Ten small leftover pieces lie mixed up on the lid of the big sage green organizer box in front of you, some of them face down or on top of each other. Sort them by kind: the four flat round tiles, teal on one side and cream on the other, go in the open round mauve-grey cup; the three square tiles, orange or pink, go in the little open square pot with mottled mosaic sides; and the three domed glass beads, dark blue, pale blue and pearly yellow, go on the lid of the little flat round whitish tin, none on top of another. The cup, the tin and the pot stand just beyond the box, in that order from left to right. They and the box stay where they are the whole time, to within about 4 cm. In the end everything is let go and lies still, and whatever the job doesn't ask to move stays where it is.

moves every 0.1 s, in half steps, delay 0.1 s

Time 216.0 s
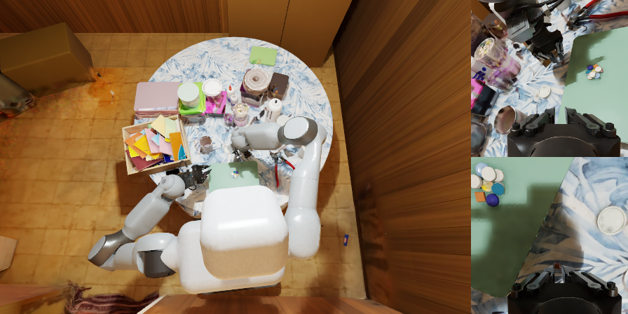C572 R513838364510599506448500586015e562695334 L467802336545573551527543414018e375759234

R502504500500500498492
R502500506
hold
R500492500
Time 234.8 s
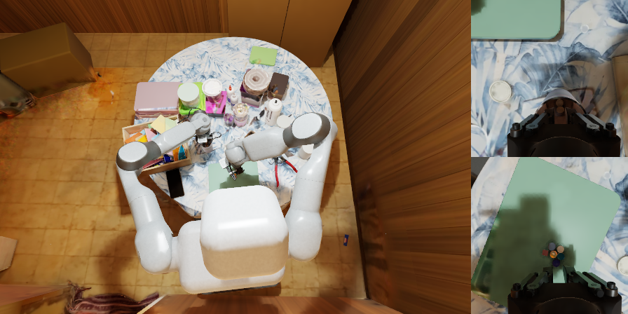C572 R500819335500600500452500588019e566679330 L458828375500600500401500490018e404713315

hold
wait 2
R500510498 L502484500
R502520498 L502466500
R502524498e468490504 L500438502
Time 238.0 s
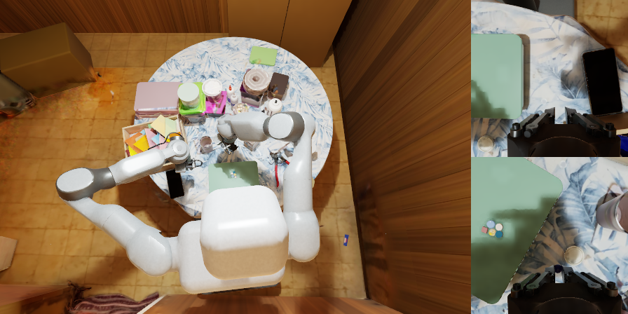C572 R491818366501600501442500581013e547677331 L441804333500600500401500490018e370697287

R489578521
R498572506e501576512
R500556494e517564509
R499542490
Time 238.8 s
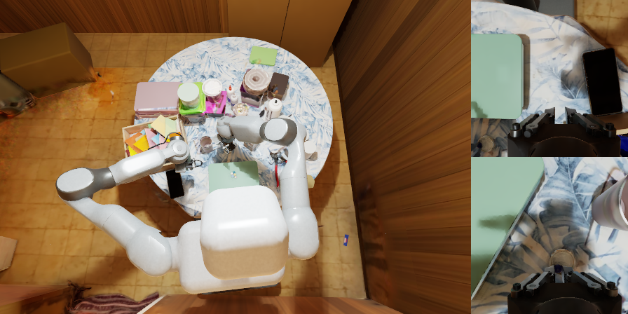C572 R489835372500600500440500580014e546697335 L441804333500600500401500490018e370697287

R498506494
R502504496
hold
R502502498
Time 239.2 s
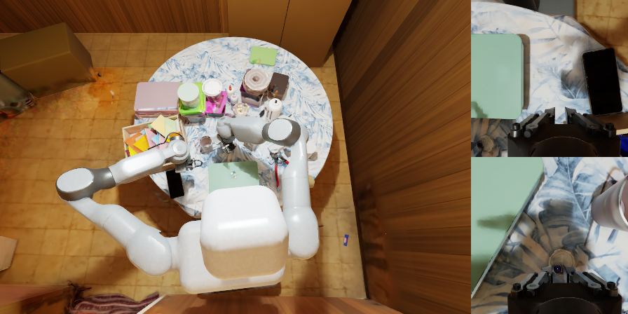C572 R489836371500600500440500580019e549700335 L441804333500600500401500490018e370697287

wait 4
R500486500
R500472500
R498436502
R500408504e536452494
R517402483e563442488 L518504501500504500500
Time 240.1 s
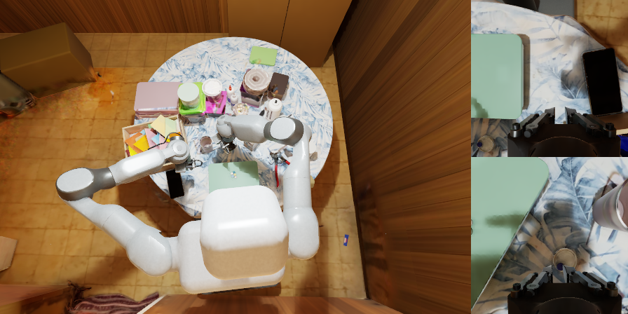C572 R490829370501600499440501580019e552695334 L441804333500600500401500490018e371697287

R535410458 L534506502500510500500
R556432431 L566514502500518500500
R565448424 L588520505500524500500
R579460423 L604522504500526498500
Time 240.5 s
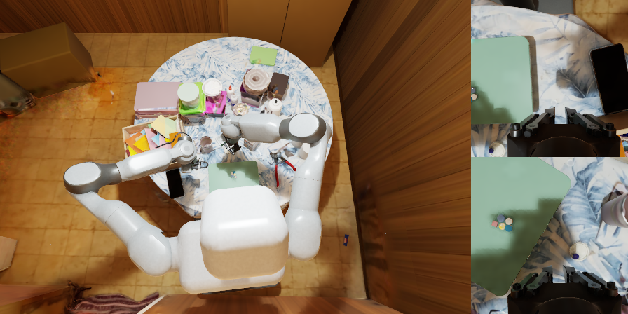C572 R497813360500600500440500580019e566684331 L450806333500600500400500499018e376698294

R586462429 L602522506500526498500
R589468451500474502500e573440454 L604522506500528500500e572536562
R586474467500448502500e559438451 L604524506500528500500e577538559
R595478486502442498500 L604524504500526498500
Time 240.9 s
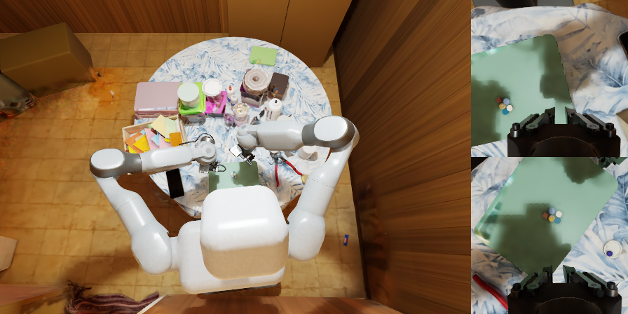C572 R513808347499600499429500570019e582675323 L470810334500600500402500519018e391703308

R597482488502440498500 L602522506500526500500
R597484492500442500500 L596522506500526500500
R593484491500444500500 L590522505500524498500
R570488498502460500500 L556528505500512500500
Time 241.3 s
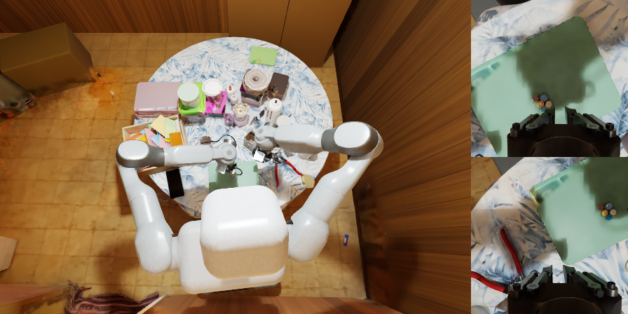C572 R532805344500600499405501531019e593668314 L490815335500600500407500538018e407708317

R546492499500474502500 L530532504
R522494501500488502500 L510520503
R508496502 L504508498
hold
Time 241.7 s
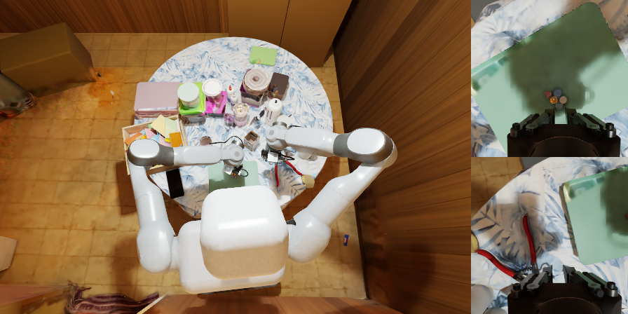C572 R540804343500600499401500515019e600667308 L496819335500600500409500541018e414711319

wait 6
L500508500
L500518500
L500522500
L498520500
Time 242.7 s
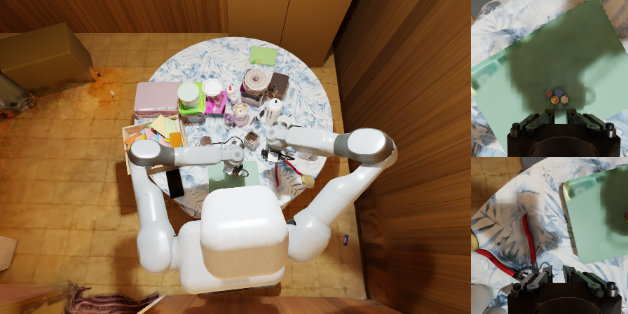C572 R540803344500600499401500515019e600667308 L496821335500600500409500541018e414712319

L498514500
L498510500
L500506500500500500490
L498504500500500500490
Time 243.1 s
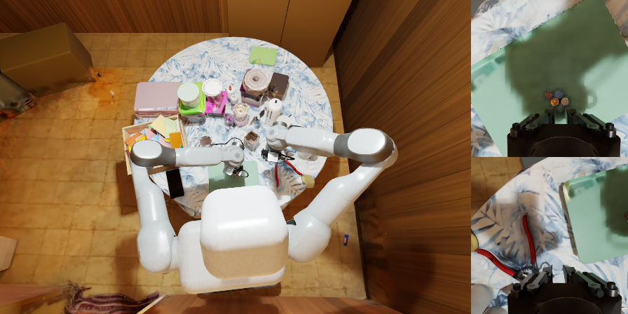C572 R540803344500600499401500515019e600667308 L496824335500600500409500541016e415714319

L498502500500500500494
hold
L498492500
L498482500
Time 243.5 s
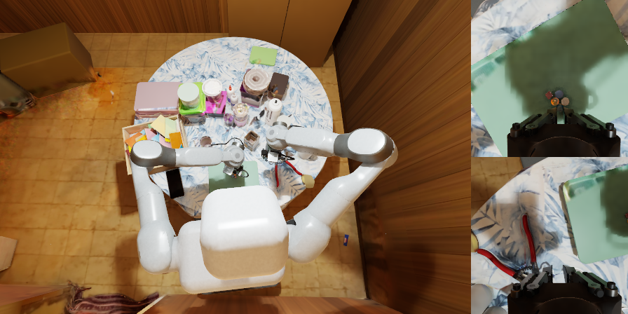C572 R540803344500600499401500515019e600667308 L497824335501600500409500541011e415714319

L494454506
L491432512
L487440521
L483460523
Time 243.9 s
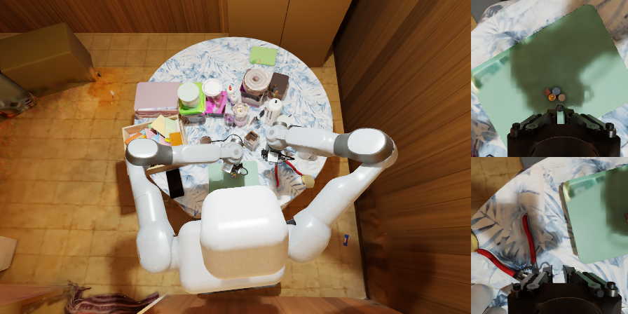C572 R540803344500600499401500515019e600667308 L495815336500600500409500541011e413709319

L485482513
L496492506
hold
hold
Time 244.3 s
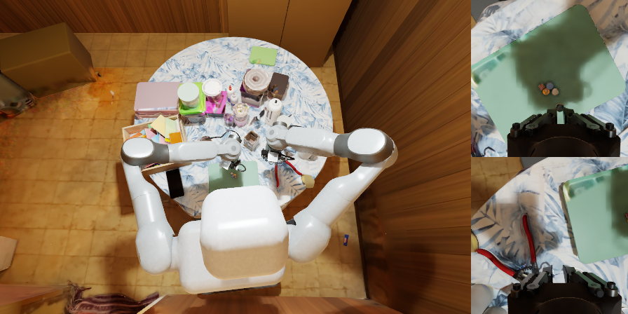C572 R540803344500600499401500515019e600667308 L493812339500600500409500541011e410706318

L485496515500494500500
L470494530500488500500
L444488561500478500500
L431484578500470500500
L420482591502466500500
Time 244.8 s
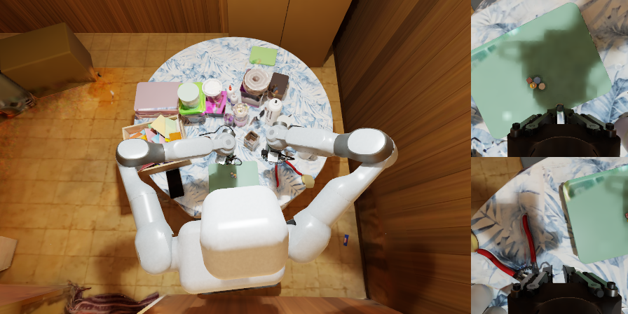C572 R540803344500600499401500515019e600667308 L486811346500600499405501531011e406705317

L421484589502466500500
R484504495500494500500 L419484589502466500500
R469510488500488500500 L419482589502466500500
R437520474500478500500 L423494584500466500500
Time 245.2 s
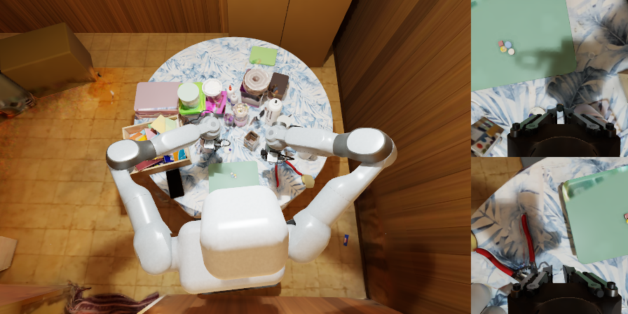C572 R538804343500600500401500513019e598667309 L470808363501600500400501507011e401703314

R416528465500470500500 L431506576500468500500
R402532458498464498500 L457542546500482502500
R402532458498464498500 L481570519500494502500
R398532458498464500500 L498584498
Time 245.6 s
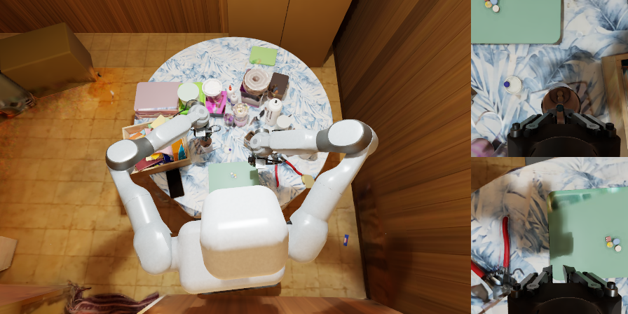C572 R522808338500600500400500493019e586668318 L459812376500600501400500490011e400706314

R400534460498464500500 L496580498
R408532464498466500500 L496558500
R416530465498466500500 L498542500
R445534477500480498500 L498522502502500500514e510496505
